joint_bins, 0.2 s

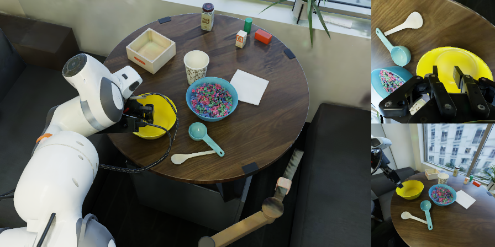R joints 14 -26 8 -145 -25 127 21, 435 102 117, 29 -30 -91, -18 92 -36, 32. Camera -111 -260 1074, 51 21 -83, 38 -92 0

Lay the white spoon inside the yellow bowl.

119 125 124 126 131 129 148 94
